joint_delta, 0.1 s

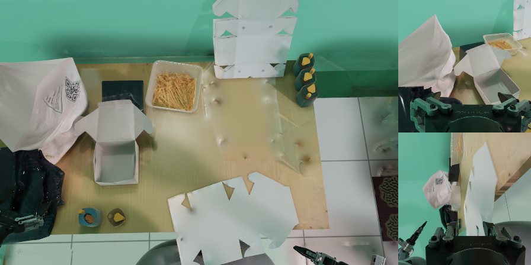R joints -59 26 -59 62 118 1 -82, 130 -288 55, 47 87 -16, -7 -14 -99, 46. L joints 106 -63 -85 -114 -22 25 57, 295 462 252, 75 -28 -60, -36 -93 -2, 104. Camera 163 18 1208, 29 -1 -96, -2 -100 0

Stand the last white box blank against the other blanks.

R474596572352446472446499
